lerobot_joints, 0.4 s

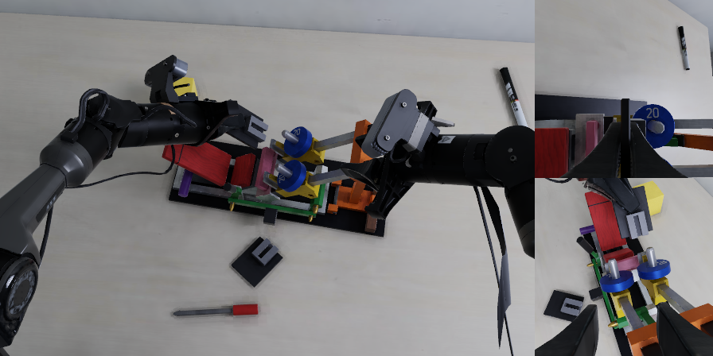R joints 11 90 -75 46 60 -74, 345 -99 265, 29 67 -68, 92 -39 1, 39. L joints -11 106 -71 -70 40 30, 430 81 177, 43 -69 -58, -6 -67 74, 5. Camera -1 -14 951, 40 4 -91, 10 -99 0
{"right_j1.pos": 10.8, "right_j2.pos": 89.7, "right_j3.pos": -75.2, "right_j4.pos": 46.0, "right_j5.pos": 59.6, "right_j6.pos": -74.0, "right_grip.pos": 39, "left_j1.pos": -11.4, "left_j2.pos": 106.3, "left_j3.pos": -70.6, "left_j4.pos": -70.4, "left_j5.pos": 39.7, "left_j6.pos": 29.9, "left_grip.pos": 5}

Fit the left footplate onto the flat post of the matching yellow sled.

{"right_j1.pos": 10.8, "right_j2.pos": 89.7, "right_j3.pos": -75.2, "right_j4.pos": 46.0, "right_j5.pos": 59.6, "right_j6.pos": -74.0, "right_grip.pos": 40, "left_j1.pos": -12.7, "left_j2.pos": 108.1, "left_j3.pos": -70.0, "left_j4.pos": -70.5, "left_j5.pos": 36.5, "left_j6.pos": 31.4, "left_grip.pos": 0}
